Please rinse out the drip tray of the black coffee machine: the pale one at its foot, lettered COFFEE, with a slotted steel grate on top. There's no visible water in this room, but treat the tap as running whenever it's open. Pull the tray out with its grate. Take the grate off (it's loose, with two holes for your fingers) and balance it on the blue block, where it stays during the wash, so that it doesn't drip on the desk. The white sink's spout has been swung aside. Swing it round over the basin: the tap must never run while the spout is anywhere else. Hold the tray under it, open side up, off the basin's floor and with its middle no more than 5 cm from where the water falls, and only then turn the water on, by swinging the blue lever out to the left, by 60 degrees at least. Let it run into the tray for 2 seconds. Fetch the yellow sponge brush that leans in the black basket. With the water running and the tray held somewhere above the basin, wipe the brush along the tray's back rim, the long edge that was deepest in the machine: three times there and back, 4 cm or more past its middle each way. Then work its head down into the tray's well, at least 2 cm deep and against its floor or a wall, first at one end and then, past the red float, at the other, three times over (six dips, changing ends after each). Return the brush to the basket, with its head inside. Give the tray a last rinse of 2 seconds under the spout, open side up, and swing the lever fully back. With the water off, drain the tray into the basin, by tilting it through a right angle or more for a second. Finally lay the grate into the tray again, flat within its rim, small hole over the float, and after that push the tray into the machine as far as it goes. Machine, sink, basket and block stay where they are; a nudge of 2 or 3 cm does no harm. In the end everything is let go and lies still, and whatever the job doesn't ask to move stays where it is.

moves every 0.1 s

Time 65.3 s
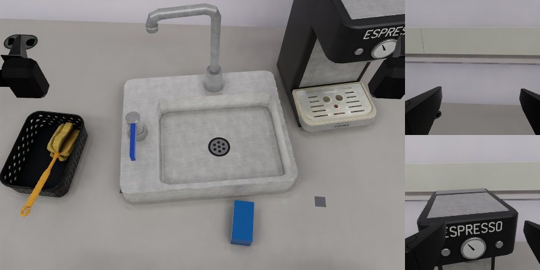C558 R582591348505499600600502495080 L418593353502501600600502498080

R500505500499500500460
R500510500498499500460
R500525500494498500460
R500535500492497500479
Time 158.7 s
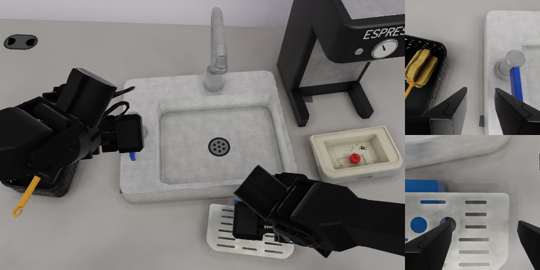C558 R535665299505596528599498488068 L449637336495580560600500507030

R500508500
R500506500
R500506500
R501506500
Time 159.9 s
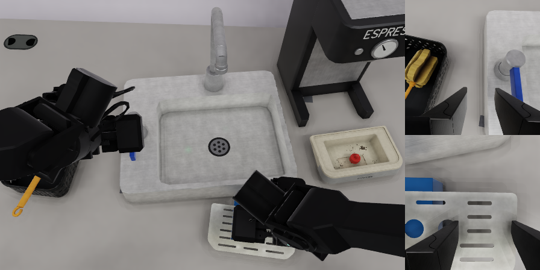C558 R535669299505596528599498488055 L449637336495580560600500507030

hold
hold
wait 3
R500499500
R500498500
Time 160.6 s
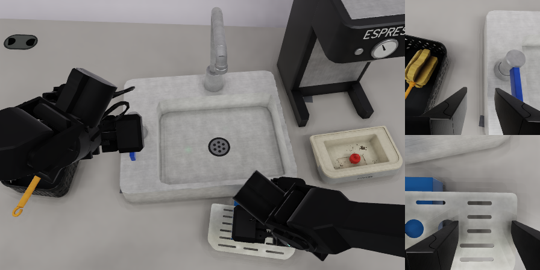C558 R535669299505596528599498488055 L449637336495580560600500507030

R500493500
R500489500
R503484503
R506482505500499499500
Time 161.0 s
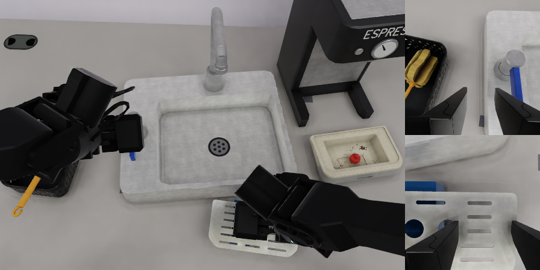C558 R535664299505596529599498488055 L449637336495580560600500507030

R516485511500498499500
R523488516500496500500
R528493520500496500500
R529496520500496500500
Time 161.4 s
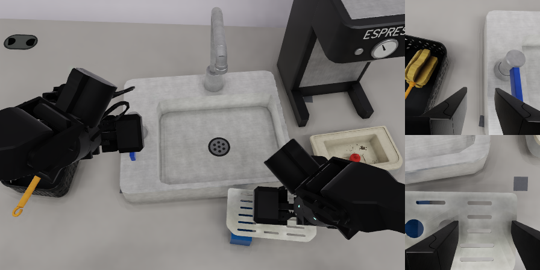C558 R544660305504596529600498492055 L449637336495580560600500507030

R525499517500496500500
R525499517499496500500
R527498519500496500500
R525497518
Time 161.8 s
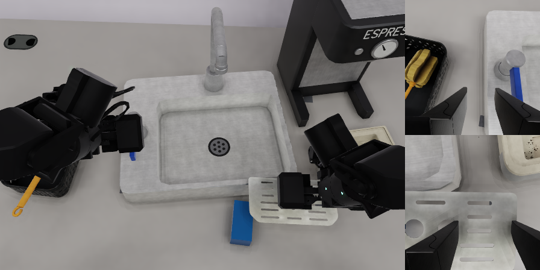C558 R555659312502596528600499497055 L449637336495580560600500507030

R524498518500496500500
R526498520500496501500
R525500518500496501500
R525500518500497500500
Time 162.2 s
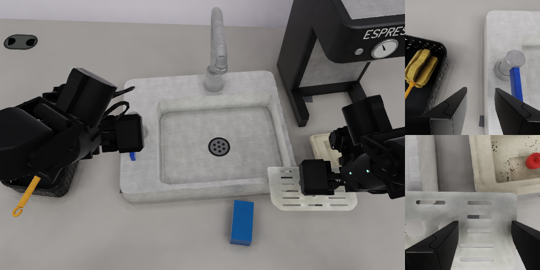C558 R565659319500596528600500502055 L449637336495580560600500507030

R527501520500497500500
R525500519500497500500
R525501518500496500500
R527502519500496500500
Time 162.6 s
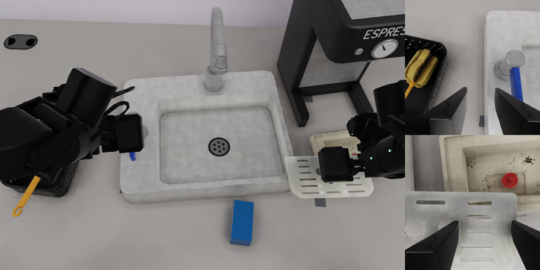C558 R575659327498596528600500506055 L449637336495580560600500507030

R525502517500497500500
R525502518500496500500
R525501519500496500500
R524501518500497500500
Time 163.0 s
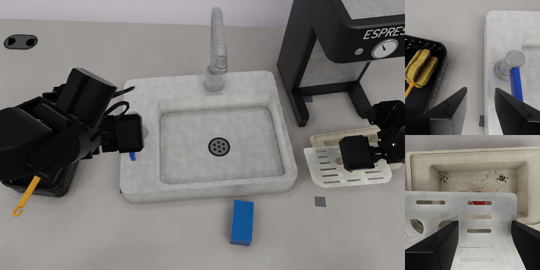C558 R586660334497596528599500512055 L449637336495580560600500507030

R513501510
R511501507500499501500
R511501508500498500500
R512501509
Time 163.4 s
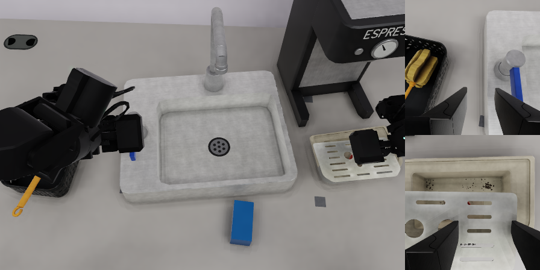C558 R591661337496596528599501513055 L449637336495580560600500507030

R509501507500498500500
R508500506
R506500504
R504500504
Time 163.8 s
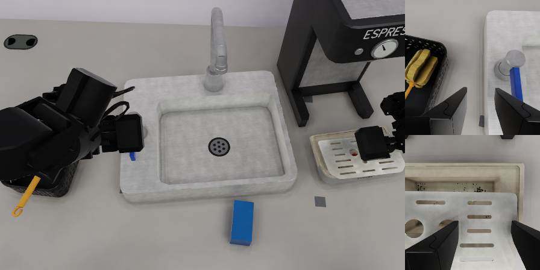C558 R594661339495596528599501515055 L449637336495580560600500507030

R504500504
R505500504500499500500
R505501503
R503501502
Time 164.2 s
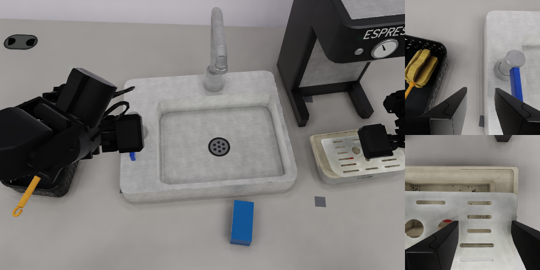C558 R595661340495596528599501515055 L449637336495580560600500507030

hold
hold
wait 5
R500502505500500499500
R500504509499499497500
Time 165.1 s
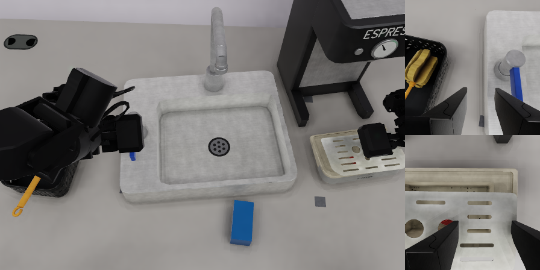C558 R595662342495596528599500516055 L449637336495580560600500507030

R500506511499499496500
R501507511499500496500
R500506510499500496500
R500504508500500497500
